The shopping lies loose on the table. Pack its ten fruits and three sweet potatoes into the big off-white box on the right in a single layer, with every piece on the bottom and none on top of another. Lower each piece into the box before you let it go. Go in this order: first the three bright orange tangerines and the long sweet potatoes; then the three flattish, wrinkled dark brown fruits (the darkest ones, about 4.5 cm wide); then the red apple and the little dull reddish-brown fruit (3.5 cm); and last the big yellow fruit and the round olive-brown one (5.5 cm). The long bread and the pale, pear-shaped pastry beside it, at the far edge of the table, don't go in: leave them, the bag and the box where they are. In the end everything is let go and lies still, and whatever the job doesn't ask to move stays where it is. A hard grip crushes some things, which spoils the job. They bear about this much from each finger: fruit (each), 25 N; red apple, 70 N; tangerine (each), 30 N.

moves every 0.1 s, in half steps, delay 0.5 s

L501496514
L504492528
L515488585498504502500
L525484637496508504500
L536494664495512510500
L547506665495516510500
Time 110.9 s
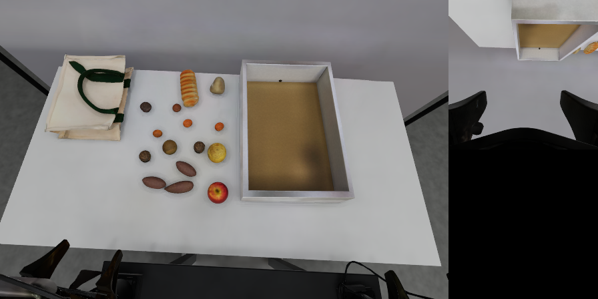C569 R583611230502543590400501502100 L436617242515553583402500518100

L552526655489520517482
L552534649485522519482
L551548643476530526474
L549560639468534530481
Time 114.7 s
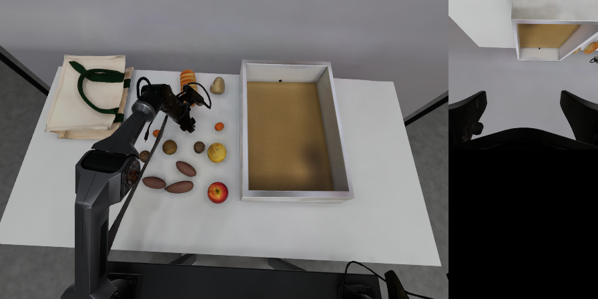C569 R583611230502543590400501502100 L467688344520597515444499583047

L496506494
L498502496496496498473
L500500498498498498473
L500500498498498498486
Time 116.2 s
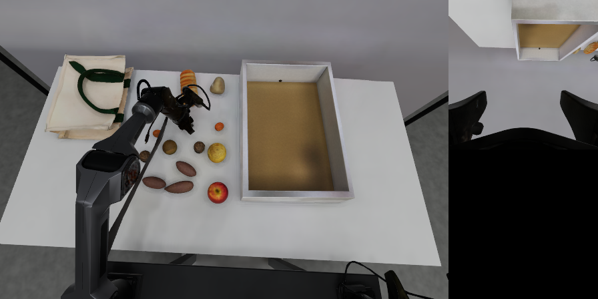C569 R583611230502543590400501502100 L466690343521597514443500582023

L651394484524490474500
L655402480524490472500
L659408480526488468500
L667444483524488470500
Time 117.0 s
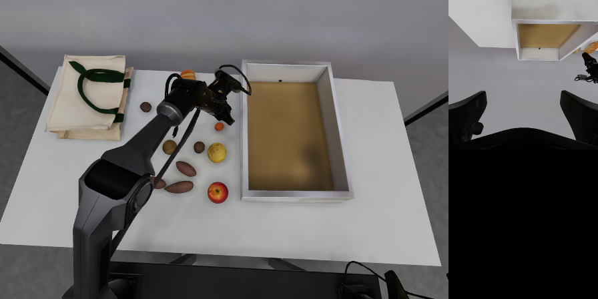C569 R583611230502543590400501502100 L507659340537586534436497577023

L621608482509492485500
L583604487507494490500
L554594493506496494500
L526556502506500496500
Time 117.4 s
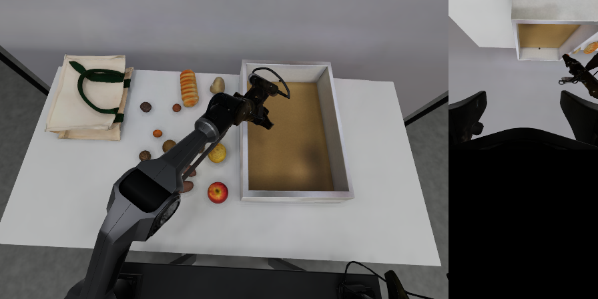C569 R583611230502543590400501502100 L535662337545578544431499572023

L515520511508500496500
L511496511510500495500
L511490511510500495500
L509492509508500496519
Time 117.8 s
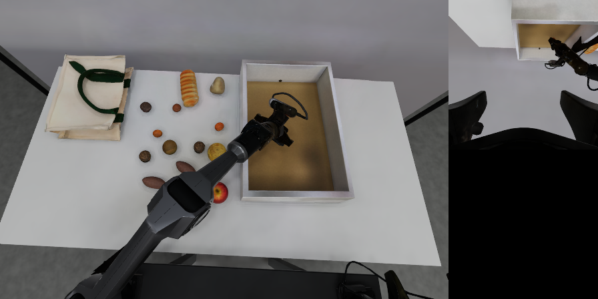C569 R583611230502543590400501502100 L549684333545577545428501570023

L508494505506502498519
L508490505506502498510
L508486505506502498500
L508484507506502498500
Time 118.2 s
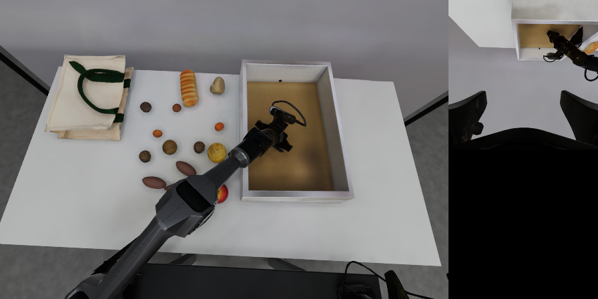C569 R583611230502543590400501502100 L550688333546576547428501569023

L508486507506502498500
L506488506
L504492502
L504496500
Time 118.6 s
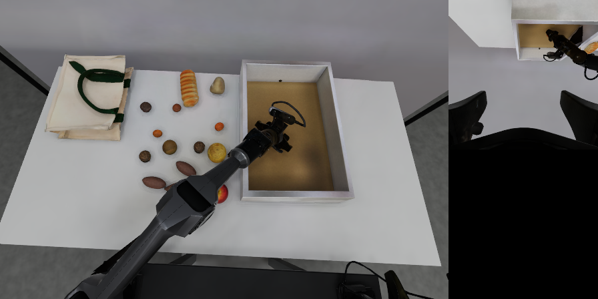C569 R583611230502543590400501502100 L550689333546576547428501569041

hold
hold
hold
L504484498
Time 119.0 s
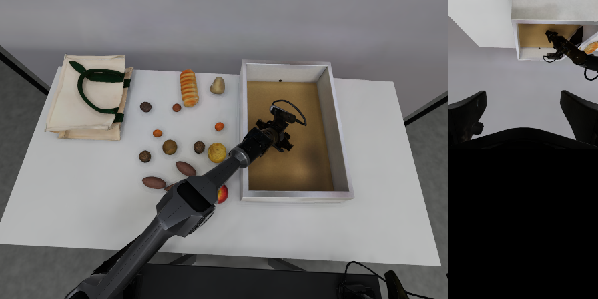C569 R583611230502543590400501502100 L550688334547575548428500570041

L506470498502500498500
L484414505
L463362512
L421342523500500502506
L389350527498498504506
L353390527491496511500
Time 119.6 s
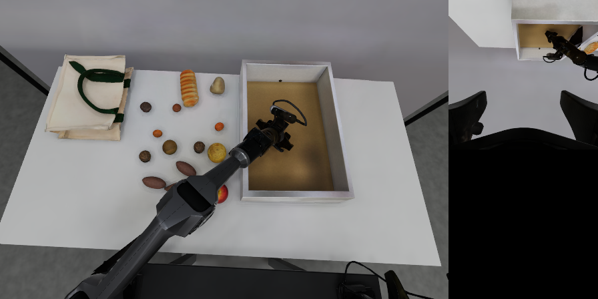C569 R583611230502543590400501502100 L551687334547574548429500570041

L335422522483498515500
L322468513473500522500
L316498508467502524500
L336562502465504524500
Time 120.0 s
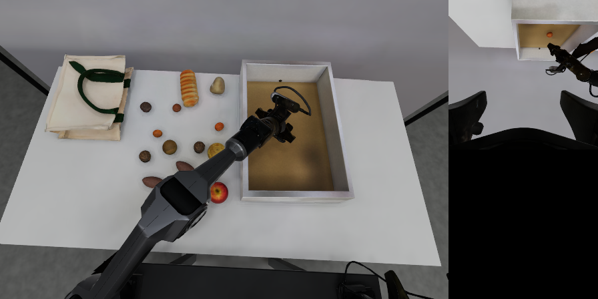C569 R583611230502543590400501502100 L543663336548573549430498571046

L360614497465506524500
L413638489475506518500
L455650483481504511500
L485612483488502505500
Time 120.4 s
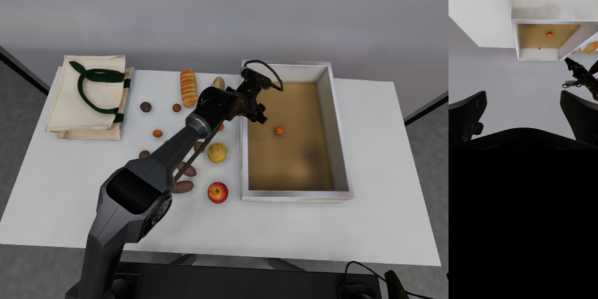C569 R583611230502543590400501502100 L515653342539582542429497571046

L499568490
L502528496
L502510498
L500508496
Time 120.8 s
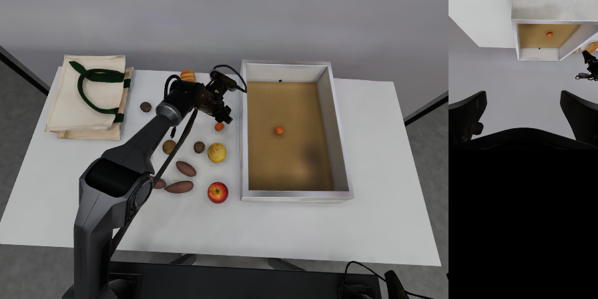C569 R583611230502543590400501502100 L496671342530591530432498573046

L500508494
L499508492
L499508492
L500508494
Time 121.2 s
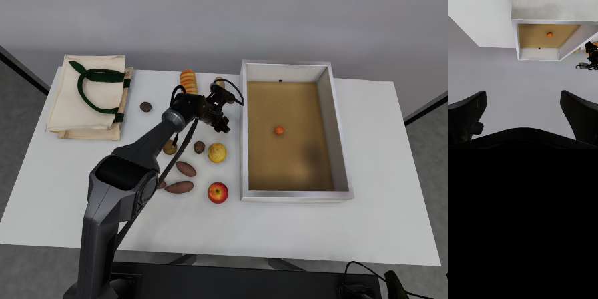C569 R583611230502543590400501502100 L496679341529591529432498573046

L498506496
L498504498
L498504498
hold
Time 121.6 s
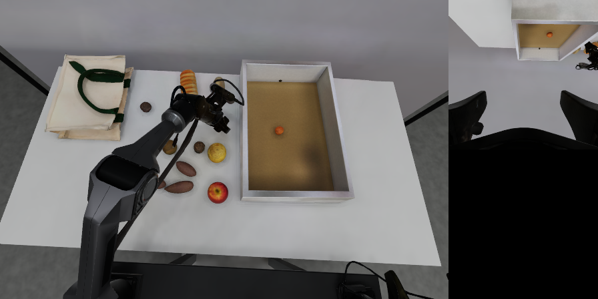C569 R583611230502543590400501502100 L496679341530591529432499573046

hold
hold
L500518500
L500536500
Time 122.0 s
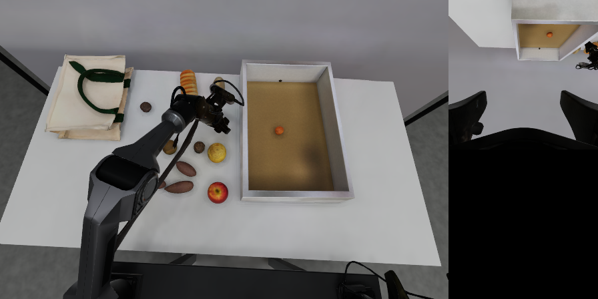C569 R583611230502543590400501502100 L496679340530591528432500573046

L502548500500498498500
L502550502
L502538504
L500524506
L500510506
L500504506
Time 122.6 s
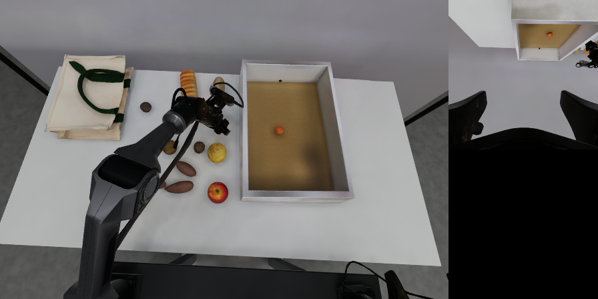C569 R583611230502543590400501502100 L496684340530591527431501573046

L502500504
hold
hold
L502498504
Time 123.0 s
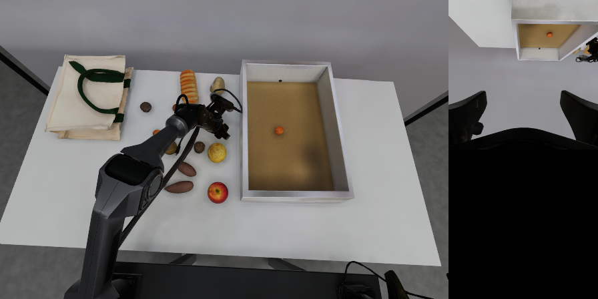C569 R583611230502543590400501502100 L496690339530591527431501572046

L502496504502502500473
L502496502502502500473
L502496502502500500486
L500496502
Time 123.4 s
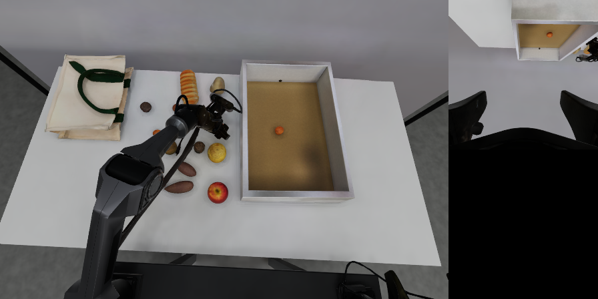C569 R583611230502543590400501502100 L496690340530591527431501572046

hold
hold
hold
L500482502500500500495
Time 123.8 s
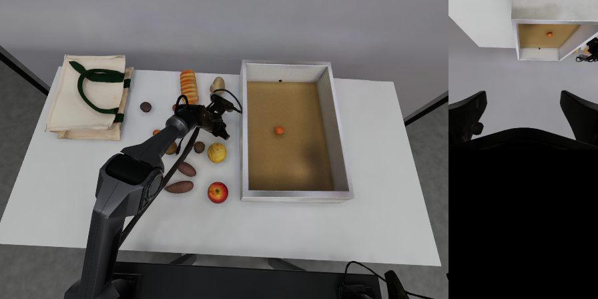C569 R583611230502543590400501502100 L496690340530591528431501573023

L500468502500500500507
L508406501
L518348501500502496500
L546314495507502490500
L571306487515504485500
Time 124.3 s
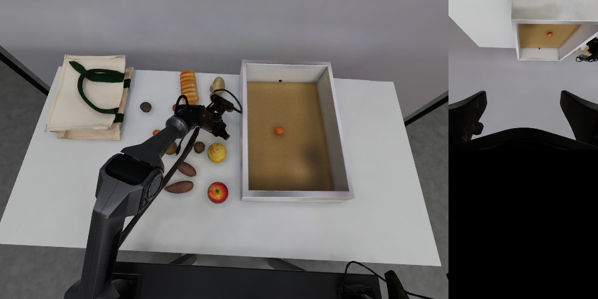C569 R583611230502543590400501502100 L496690340530591528431501573022

L617360473519504481500
L648412461521504481500
L668478459519502483500
L672520465519502485500
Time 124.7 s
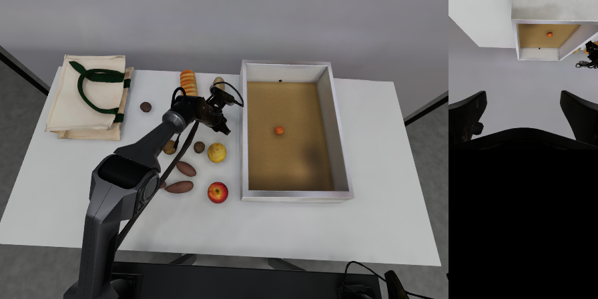C569 R583611230502543590400501502100 L498673340532590528431502572022

L666550469515500487500
L658568468511500487500
L646584463509500487500
L638594457509500487500
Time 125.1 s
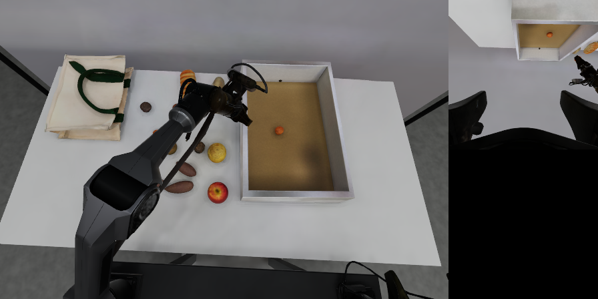C569 R583611230502543590400501502100 L520655335542583537433501574022

L604598465507500492500
L570598473506500494500
L534568492506500496500
L510538505
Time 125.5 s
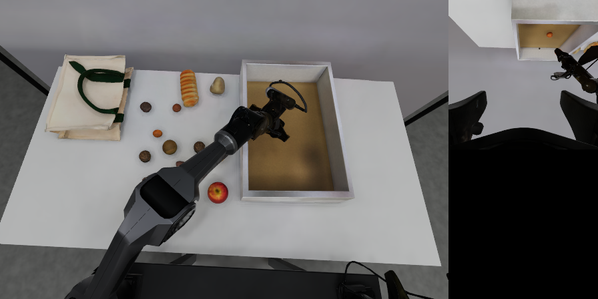C569 R583611230502543590400501502100 L547667329548578541434501575022

L505510512506498496500
L505496512504498496500
L503496510504500498519
L501496508504500500519
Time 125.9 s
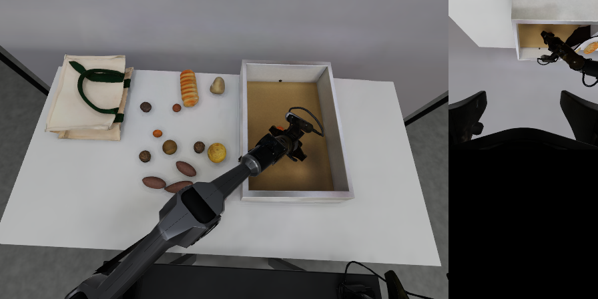C569 R583611230502543590400501502100 L560686322550576542435501576022

L501494508504500500510
L501494508
L501494508
L501494508
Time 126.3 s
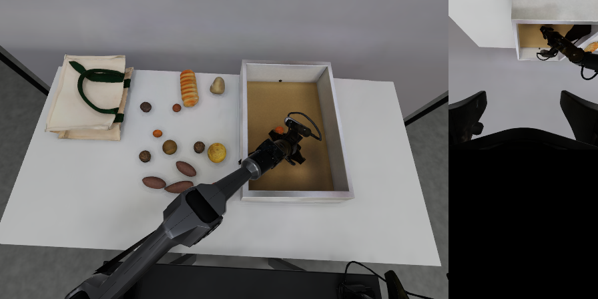C569 R583611230502543590400501502100 L561688322551575543435501576031

L503494508
L500496506
hold
hold
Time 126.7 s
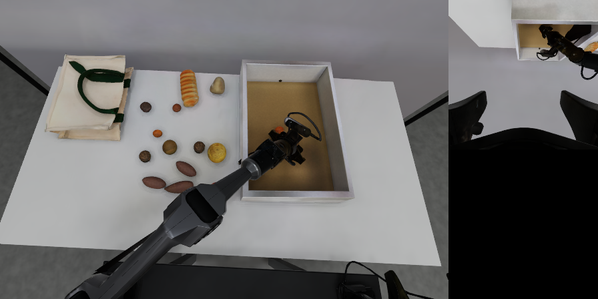C569 R583611230502543590400501502100 L561688323551575543435501576040

hold
hold
hold
L502486498
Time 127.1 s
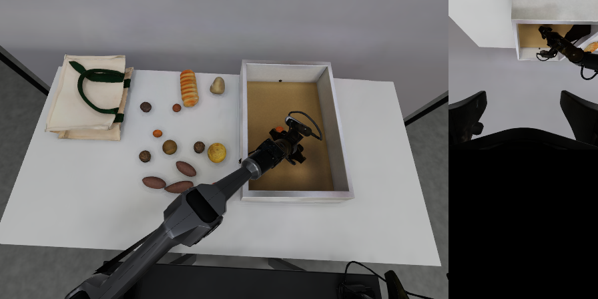C569 R583611230502543590400501502100 L561688323551574544435500576040

L504472498
L478422505492490501500
L453370511486480503500
L413350520478466505500
L381358526474458508500
L353396523471450512510
L339428516469448514510
L330458511469450516505
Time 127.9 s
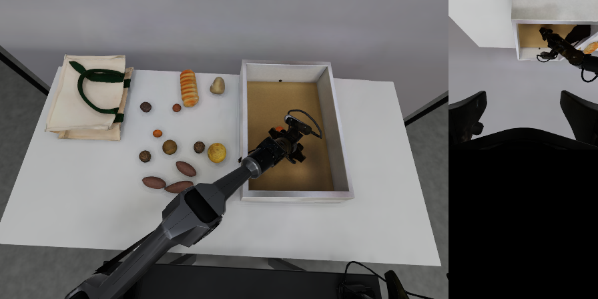C569 R583611230502543590400501502100 L559680323548576543432502573040

L326476509471454514500
L326498511475462514500
L327516515477466513500
L331532517479470511500
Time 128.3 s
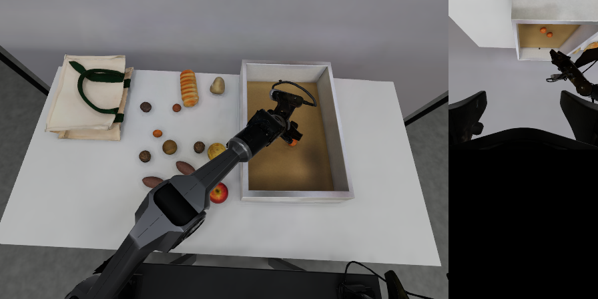C569 R583611230502543590400501502100 L538658329534583544415508552050

L335542516481472509500
L338546512483474509500
L343546514484478507500
L348544510484480505500
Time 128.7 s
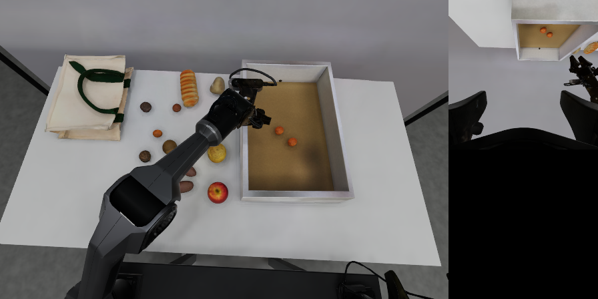C569 R583611230502543590400501502100 L510656332518591538404507529050

L348544506484480505500
L347548496484480503500
L345554490484480503500
L365556483484482501500
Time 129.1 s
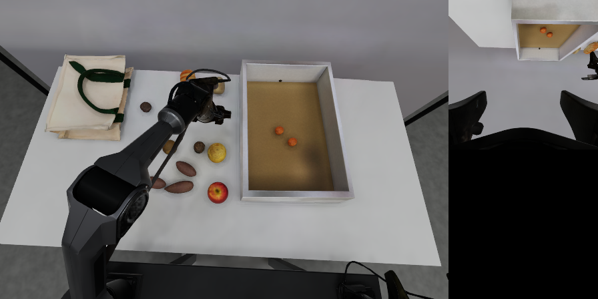C569 R583611230502543590400501502100 L481664335506595530401503511050

L386556479486484501500
L435548482490492499500
L471542484492498499500
L497526488494502498500
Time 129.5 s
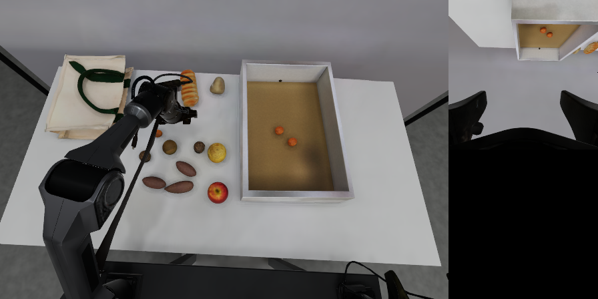C569 R583611230502543590400501502100 L453672336499597523400500497050

L507516490
L507510490
L507508492
L507508492
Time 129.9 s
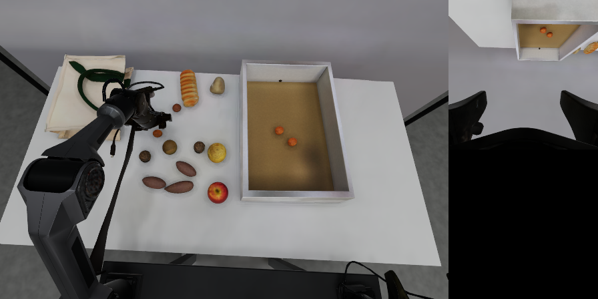C569 R583611230502543590400501502100 L438679334497598518401499488050

L507508492
L505506492
L506504494
L504504494
L502502494
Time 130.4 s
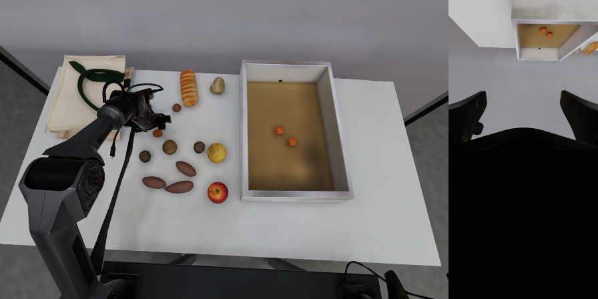C569 R583611230502543590400501502100 L438680334497598518401499489050

L502502496
hold
hold
hold
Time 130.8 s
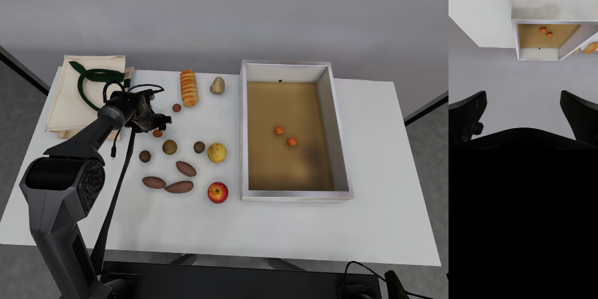C569 R583611230502543590400501502100 L438681334498599517401500489050

hold
hold
hold
hold
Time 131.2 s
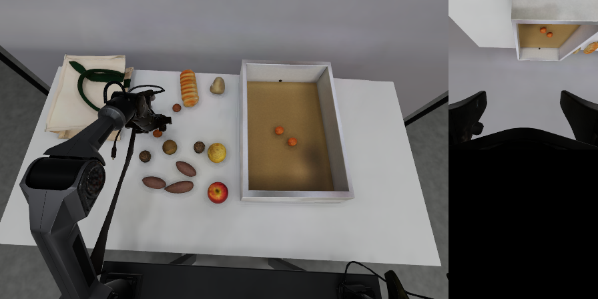C569 R583611230502543590400501502100 L438681333498599516401500490050

L498516502
L498532502
L498542504
L496544506
L496534506
L497524508
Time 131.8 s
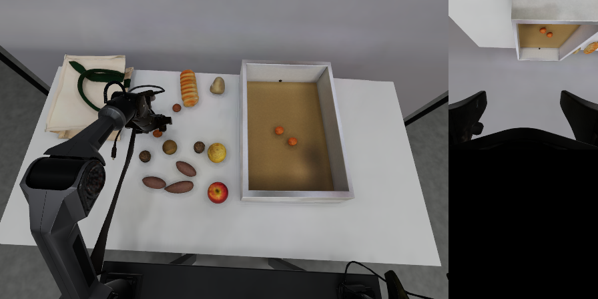C569 R583611230502543590400501502100 L438681333498599516401500490050

L495514508
L495506508
L495502508
L495500508
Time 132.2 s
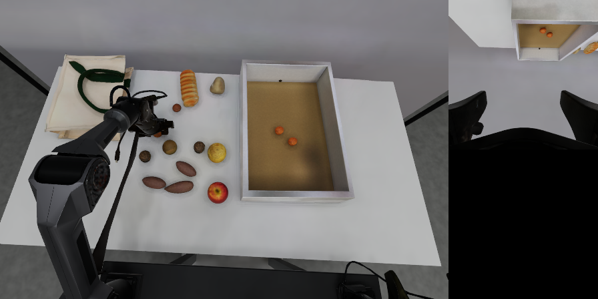C569 R583611230502543590400501502100 L439689332498599514400500490050

L494498506
L494498506
L494498502502498500474
L496498502502498500474
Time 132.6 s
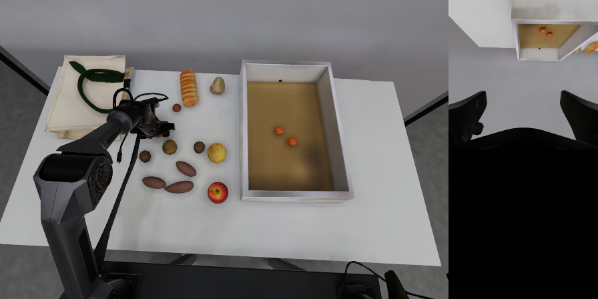C569 R583611230502543590400501502100 L439690332498599514400500490050

L496498500500500500486
hold
hold
hold
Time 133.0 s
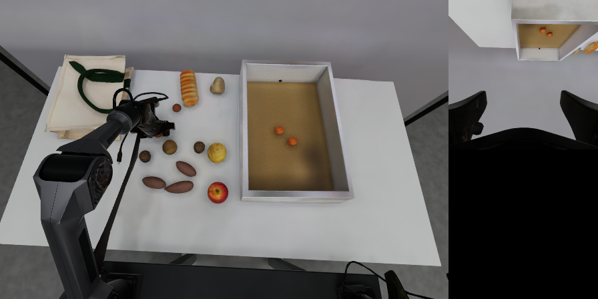C569 R583611230502543590400501502100 L439690333499599516400500490038

hold
hold
L502482500500500500495
L506466500502500500507
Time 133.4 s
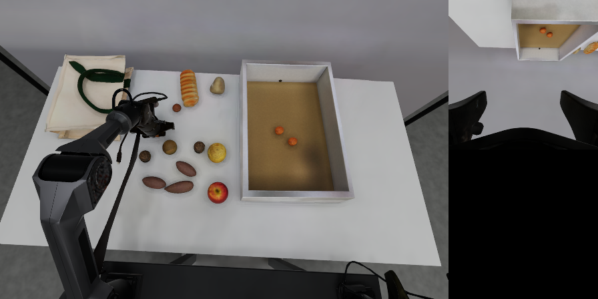C569 R583611230502543590400501502100 L438691333499599516401500490027

L558436498508512499500
L610410497516526497500
L654406488520536497500
L671414481522540495500
L669422475522540495500
L665424472522538493500
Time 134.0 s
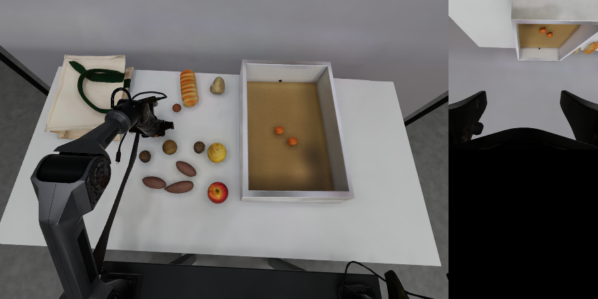C569 R583611230502543590400501502100 L439687333499599517400500490027

L660420466520534493500
L658414464519532491500
L660416468518530493500
L663418474516528495500
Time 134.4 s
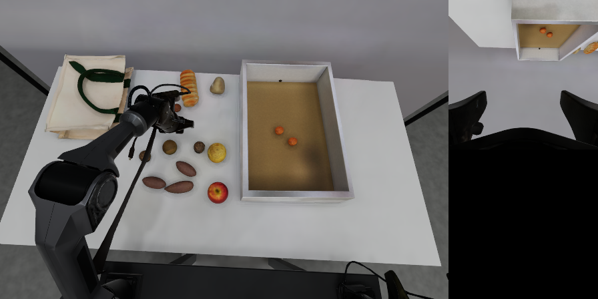C569 R583611230502543590400501502100 L465673330505596526401502511027

L669440475510526497500
L673470475506526502500
L670514465502524506500
L664542458501522508500
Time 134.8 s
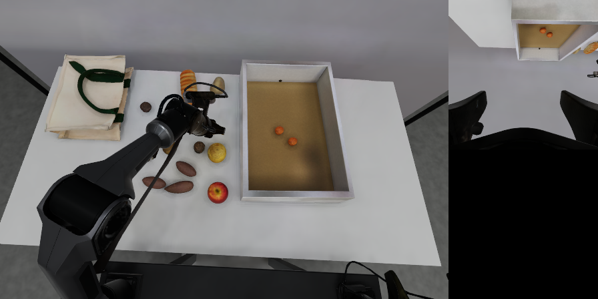C569 R583611230502543590400501502100 L491662325514593533405504531027

L653564448501522508500
L645576441503520508500
L632594440506518504500
L626608440508516499500
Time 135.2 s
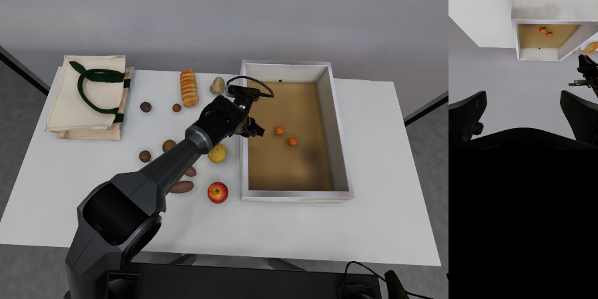C569 R583611230502543590400501502100 L519655322521591535411502546027

L604608459511512491500
L581600477513508485500
L552562499513504483500
L533528510511500485500
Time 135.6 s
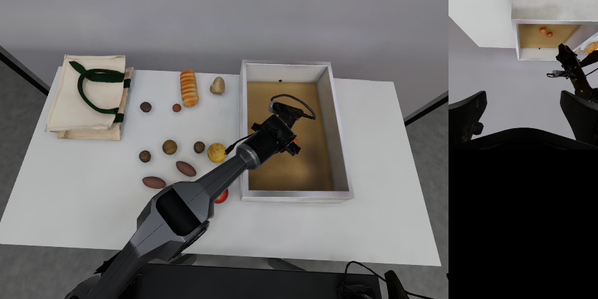C569 R583611230502543590400501502100 L544668313521592533418498557027

L519508509507500490500
L514504503506500494500
L510502501504500496519
L508500501502500496519
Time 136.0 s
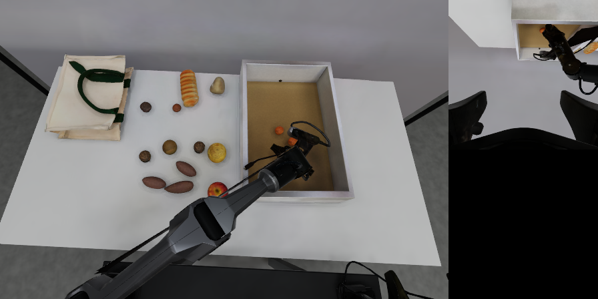C569 R583611230502543590400501502100 L557687307527589536421499562027

L508500499502500498510
L508500499
L506500500
L506498498
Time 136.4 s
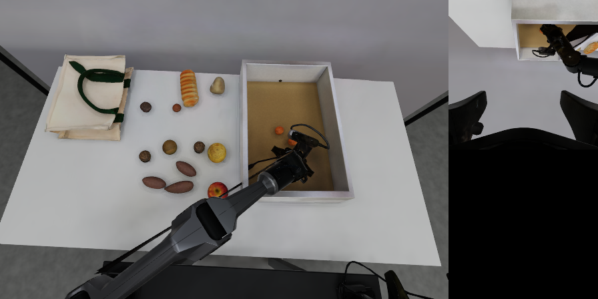C569 R583611230502543590400501502100 L558688308529588538421500561035

L506496500
L506496498
L506496498
L506498498
